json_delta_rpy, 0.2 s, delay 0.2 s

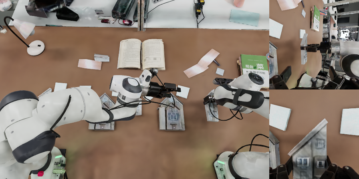R 346 -435 85, -2 19 -98, 4 -98 -19, 72. L 343 -190 257, 3 -93 -37, 2 -37 93, 87. Camera 1 4 1129, 38 2 -93, 3 -100 -1

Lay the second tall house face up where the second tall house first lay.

{"right": {"position": {"x": -1.2, "y": -4.5, "z": -22.3}, "rotation": {"roll": -2.7, "pitch": -0.3, "yaw": 0.2}, "grip": 0.37}}
